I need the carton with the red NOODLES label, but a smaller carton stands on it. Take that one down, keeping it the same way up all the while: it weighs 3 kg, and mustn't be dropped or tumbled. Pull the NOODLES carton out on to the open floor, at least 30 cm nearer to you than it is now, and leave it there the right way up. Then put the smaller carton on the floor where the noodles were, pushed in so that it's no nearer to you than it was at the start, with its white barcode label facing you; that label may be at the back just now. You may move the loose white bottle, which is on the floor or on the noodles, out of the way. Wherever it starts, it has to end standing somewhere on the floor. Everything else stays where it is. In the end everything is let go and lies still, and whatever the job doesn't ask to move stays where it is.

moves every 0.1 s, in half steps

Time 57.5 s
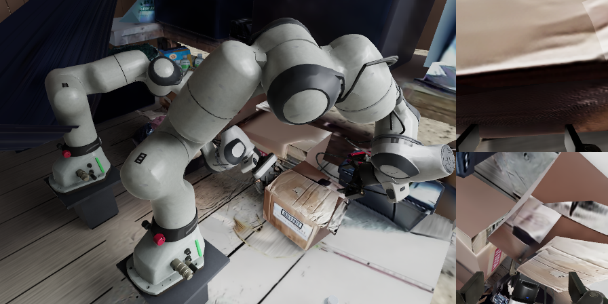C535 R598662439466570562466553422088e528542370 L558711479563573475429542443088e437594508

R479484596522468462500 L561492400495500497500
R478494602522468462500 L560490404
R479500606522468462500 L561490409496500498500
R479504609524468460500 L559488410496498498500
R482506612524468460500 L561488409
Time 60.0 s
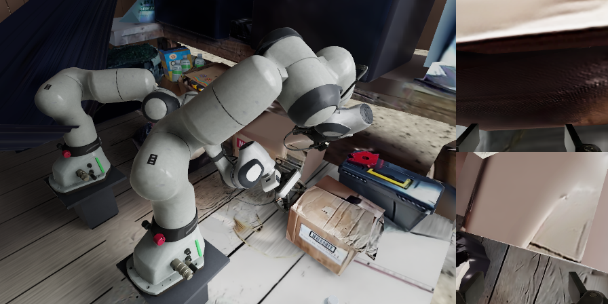C535 R579664508467568565574561474088e535553391 L577714456564574479433540437088e443607474

R500504524504502496500 L498498513506500498500
R500504524504504496500 L498496513506502498500
R499504523504504496500 L496496511507502499500
R500504518506504498500 L497494508506502498500
R500504516504504499500 L500492506506502498500
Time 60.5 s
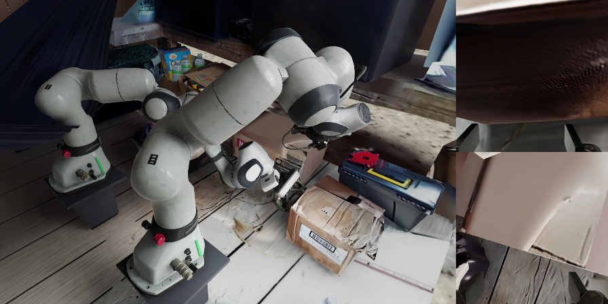C535 R579664509467568565575561474088e535553391 L576716458564574480434540437088e443607475

R501504513 L500490503506502498500
R502502511504504499500 L501488501506504498500
R500500500500500500500 L500500500500500500500
R500500500
hold
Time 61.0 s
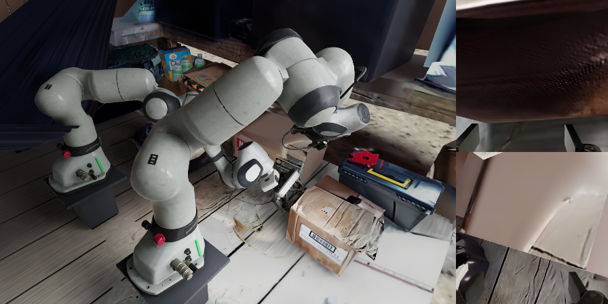C535 R579664510467568565575561474088e536554391 L576716459564574480434540437088e443607475

hold
hold
hold
hold
hold
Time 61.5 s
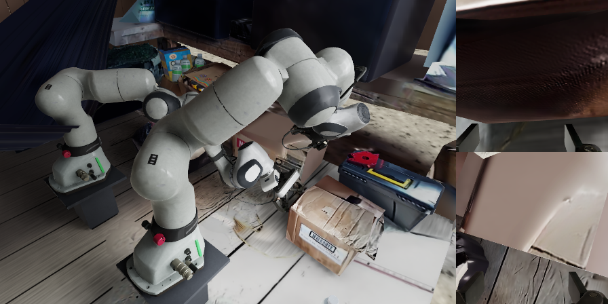C535 R579664510467569565575560474088e536554391 L576716458564574480434540437088e443607476

hold
hold
R503498500 L492492509501498501500
R504498499 L482484519500494503500
R510498502 L459466544499488508500
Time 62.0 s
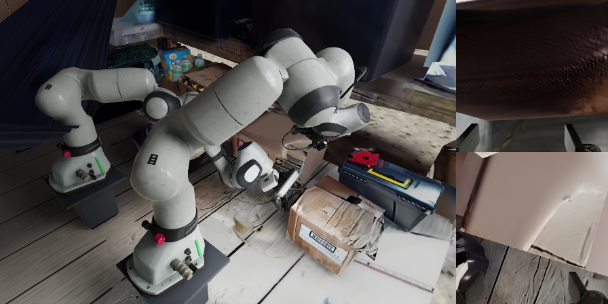C535 R579664509467569565575561474088e536554391 L575716460565574481435540435088e443605477

R514498504 L437448564496482514500
R519500507 L409434594496474522500
R524504509 L385428615495468528500
R526508512503502500500 L367436634495462534500
R529514515 L355446644496458535500
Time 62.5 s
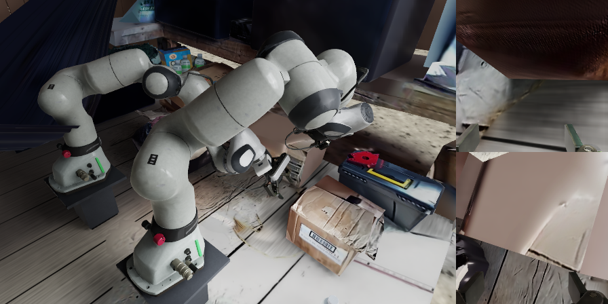C535 R582664510467568566575561474088e536555391 L563708477560580490444533424088e443586483

R530516516 L349458650496456535500
R529518517 L349466647495456537500
R530518519 L354470643494456535500
R530520522499502499500 L360466640494454535500e466394477
R530520524 L367462636494454532500
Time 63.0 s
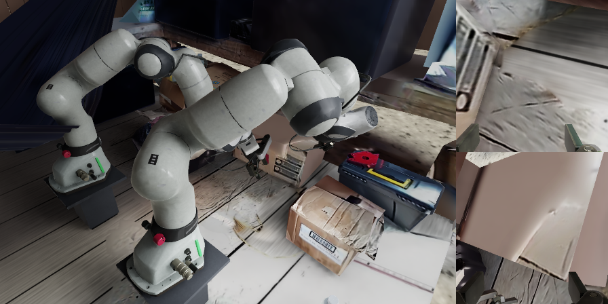C535 R586666511468567567574562474088e538559392 L540705506543590502461521410088e439567484

R530518524 L370460634494454529500
R530518524500502497500 L373460634494456529500
R530518524 L374460633494456529500
R528518523 L383462630497460524500
R528520523 L392462625502464520500
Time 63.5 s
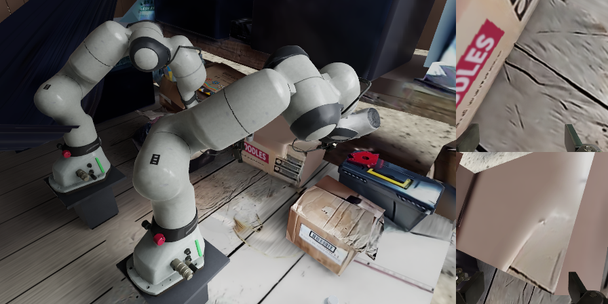C535 R591668513469567568574562473088e540563394 L517702533524597509484514402088e435558485

R524520527 L405468613508474506500
R521520530 L417476605513484494500e476466551
R515522532 L432482595521498479500e462474605
R514522533 L441486590525508467500
R511520530 L451486583523512466500
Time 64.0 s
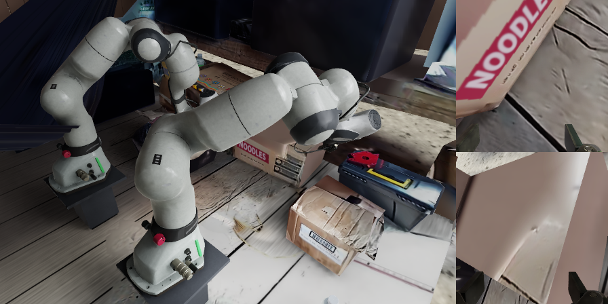C535 R593671516469567568574562473088e541568397 L503703552531593522492526404088e431557498

R510518529 L459484584523510469500e419522695
R507514523 L478488578518508476500
R506510519 L489504566515504484500
R505506514 L507518547510502491500
R505504512 L523522535509502495500
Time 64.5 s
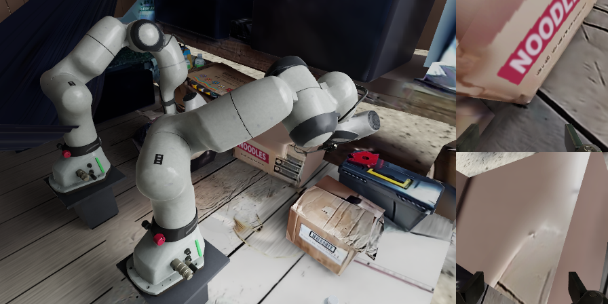C535 R594672519469566568574562473088e541570399 L498702563544585529492535407088e420561523

R504504510 L540520536509502495500
R504506510 L551518548509500495500
R501506510 L551518554509500495500e526544493
R501504507 L548520557507500496500
R501502504 L537520548506500498500
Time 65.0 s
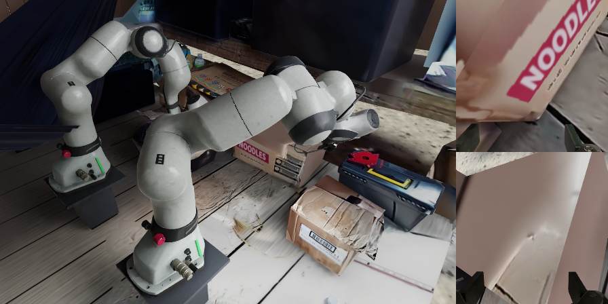C535 R594673520469568567575561473088e541571401 L505703568548583530493538408088e422566524

L527518540
L519514531
L513510523
L510508520
L506508519
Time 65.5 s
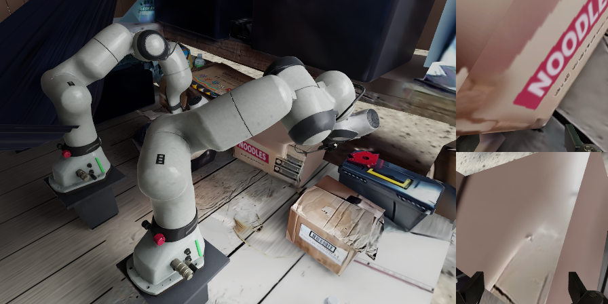C535 R595673520469568567575560473088e541571401 L508705570549582531494539408088e423569525

L506508519
L506508519
L506506516
L505504512
L501502504
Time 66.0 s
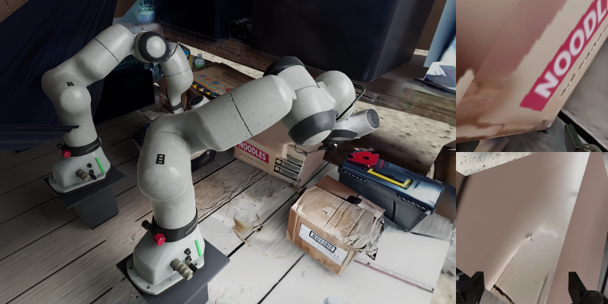C535 R595673520469568567575560473088e541571401 L509705573548582532493540408088e424570524

L499502501
R499496501
R497496503
R497496503
R497498503
hold
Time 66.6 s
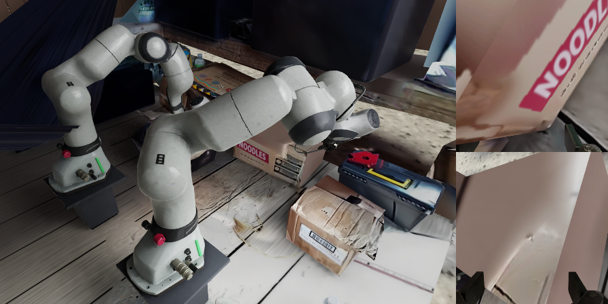C535 R595673520469568567575561473088e541571401 L509706573548582532493540408088e424570524

hold
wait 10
R499504499
R499504499 L500494500
R499514501 L500492500
R499522501 L499488501
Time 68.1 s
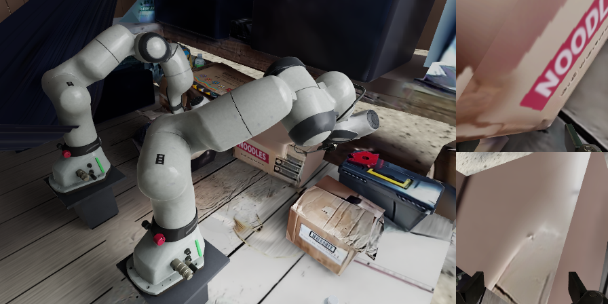C535 R594673520469567567574561473088e541571401 L508706573548582532494539408088e424570524

R498534504 L499486501
R500544506503500497500 L499484501
R502548509 L497486500
R504550510 L496486498501500501500e502484487
R503538513 L498488494e504486486
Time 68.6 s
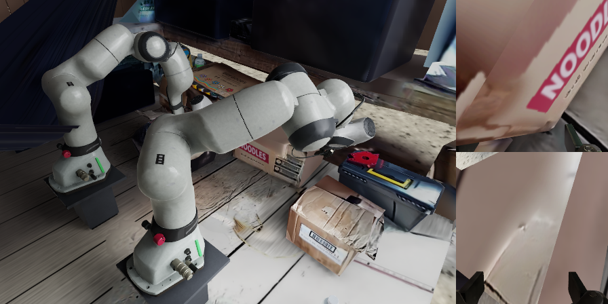C535 R592680519468567567574562474088e542575401 L509704574548581533494540409088e424569524

R505528517 L499488493
R503512521 L505484488
R501502526502498496500 L509484486
R498496528 L514486480500500500500
R494494529 L517484477
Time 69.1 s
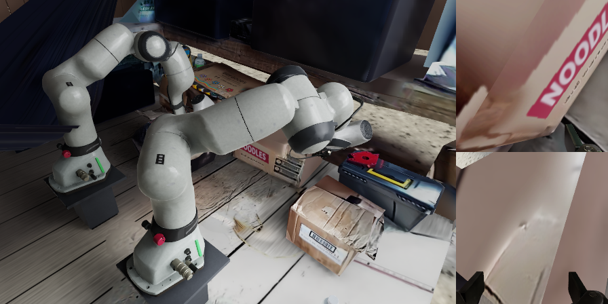C535 R590682522467565568573563475088e542576402 L511703573548581533495541409088e425569522

R487494530500498497500 L520486474497502500500
R481494530501496499500 L527482468
R470492535501496501500 L538480458496506498500
R458490540501494501500 L546476449495508497500
R448486546501492504500 L555476438495512497500
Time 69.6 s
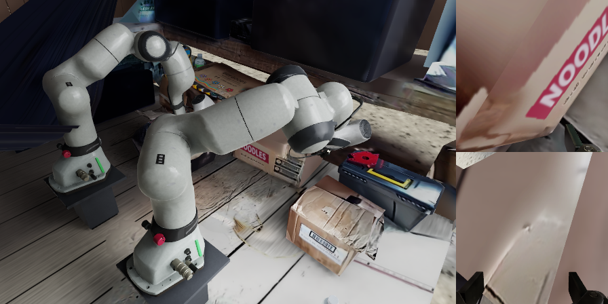C535 R589681522467565568573563475088e542576402 L511702572548581533496540408088e426568521

R436484551502492506500 L562476429493514495500e515482465
R426482552502490506500 L563478420492514497500
R418480552502488509500 L566478412493516498500
R411480547502488509500 L561478406494520500500
R404478542501488510500 L557476401494522500500e510476469
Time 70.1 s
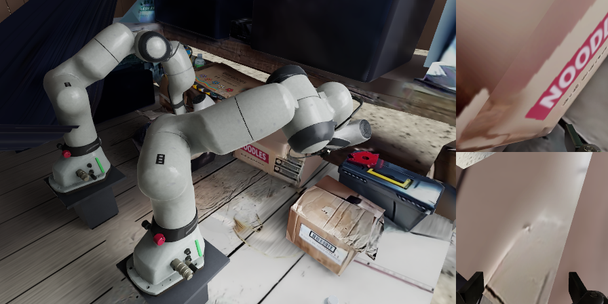C535 R589681522467565568573563475088e542576402 L511702572547582533499538408088e427567519

R399478536501486510500 L553474397493522498500
R393476530499486511500 L550474394492522499500
R388478524501484513500 L545470388490522501500
R386478519499482514500 L540468382491520502500
R382482514499482514500 L537466379490520504500
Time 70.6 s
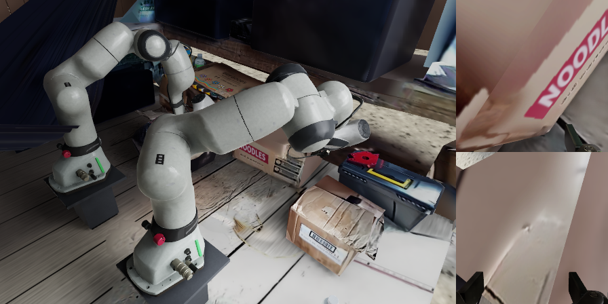C535 R589681522468566568574563474088e542575401 L510702571547582533498538407088e426566519

R379484511499482514500 L536464377490520504500
R379488508499480514500 L537466376490518504500
R378490507499480514500 L536468377491518502500
R376494505498480515500 L538466380491518502500
R376496505498480515500 L538466380491518502500
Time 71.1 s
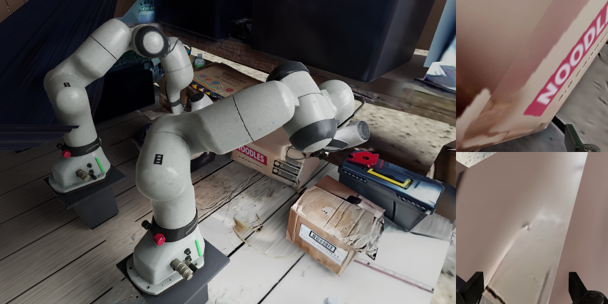C535 R587681519467566568573563474088e542573399 L506702565544585530498535406088e426563517

R375498504496480514500 L540464382491518502500
R372496501496480514500 L538464383491518502500
R371492499496480514500 L538462383491518502500
R368490496495480515500 L538460383491518502500
R370492495496478517500 L538460383491518502500
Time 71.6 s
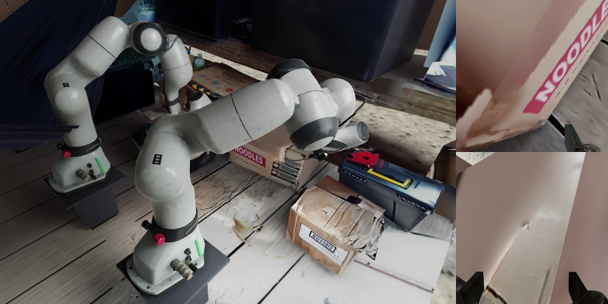C535 R585681516467566567573563474088e542571397 L503701561541587529498532405088e426559514

R369490493496478517500 L540458385491518502500
R370490495496478517500 L539456388491516502500
R369488493496478517500 L539460388491516502500
R369492493496480517500 L541462389490516501500
R369494493496480517500 L541466389490516501500
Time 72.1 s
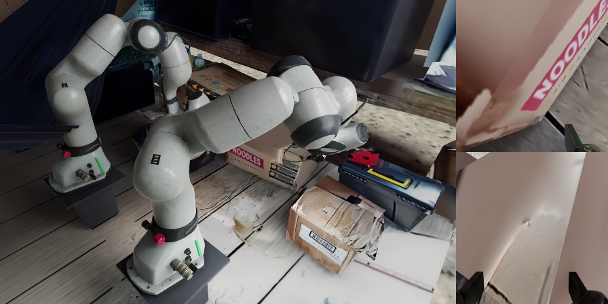C535 R581681512465567566573564474088e542569395 L499701557538588527498530405088e426556511

R374492494495480515500 L541462381490518501500e499454439
R379488493495480515500 L540458374489518502500
R377492491495480515500 L539460375490518501500
R374488491495480515500 L540460379490520501500
R372486491495480515500e481456506 L541462383490520501500
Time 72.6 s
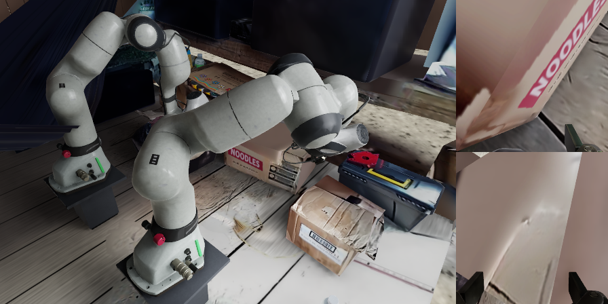C535 R579681509464567565572564474088e541567393 L496700550535591525498527404088e426552506

R363488490495478515500e481454509 L539460396493518501500
R368488496495478515500 L546462404493518498500
R372488501496480517500 L547464402493518498500
R377490502496480517500 L548462404493518498500
R377490502496480517500 L550464405493518498500
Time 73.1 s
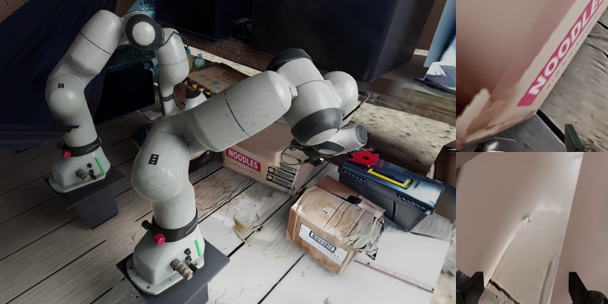C535 R577682506463568564572564474088e540564392 L493700548532592523498525403088e426550504

R377492502496480517500 L550464402493518498500
R377496500496480517500 L549466401493516498500
R378496501496480517500 L550466402493516498500
R378498501496480517500 L551466404492516497500
R378498504496480517500 L552464408492516497500
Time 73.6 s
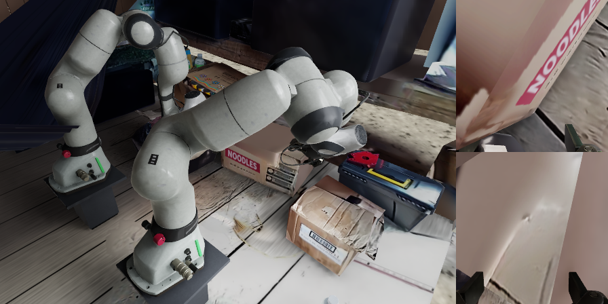C535 R575682504463568563572564474088e540563391 L491700546531592523497525403088e426549502

R379498505496480517500 L555462411492516497500
R381498507496482517500 L556462413493516495500
R381496507496482517500 L558458414493518495500
R382492508496482517500 L559460416493518495500
R382490508496482517500 L559460416493516495500
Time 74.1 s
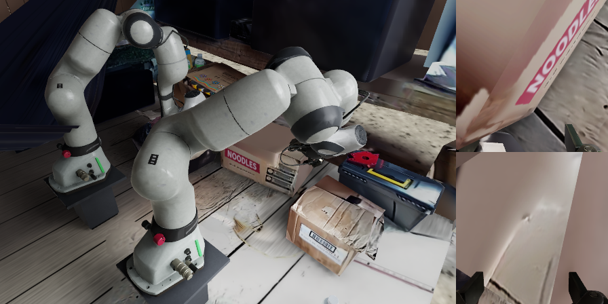C535 R575682504462568563572564474088e540563391 L491700545531593522497524403088e426549502

R500500500500500500500 L500500500500500500500
hold
hold
hold
hold
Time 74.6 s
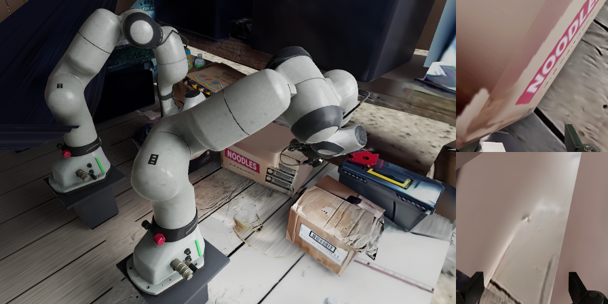C535 R575682504462568563572565474088e540563391 L491700545530593522497524403088e425549502

hold
hold
hold
R501498499 L500498500
R503496497 L499496501
